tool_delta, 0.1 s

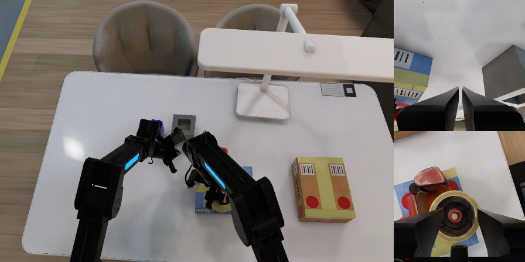R 86 931 301, 38 91 -17, -35 -3 -94, 46. L -75 1009 471, 56 79 25, -42 1 91, 0. Camera 1104, -1 87 49, 100 1 0

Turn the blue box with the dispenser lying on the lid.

R525507509484474500454 L467490524500500499500
